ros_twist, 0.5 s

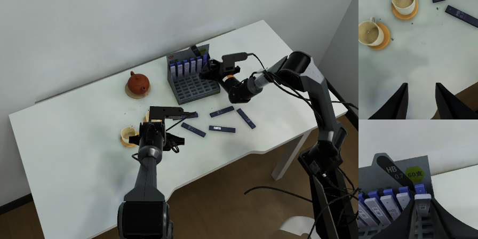R 501 -166 112, 96 -7 -27, -12 -98 -16, 17. L 246 182 164, 33 -17 -93, -48 -88 -1, 31. Camera -250 365 1123, 48 -25 -84, -46 -89 0

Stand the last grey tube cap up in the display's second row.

right_twist: {linear: {x: 0.003, y: 0.003, z: -0.030}, angular: {x: -0.02, y: 0.04, z: 0.00}}
right_gripper: {position: 0.002}
left_twist: {linear: {x: 0.000, y: 0.000, z: 0.000}, angular: {x: 0.00, y: 0.00, z: 0.00}}
left_gripper: {position: 0.031}
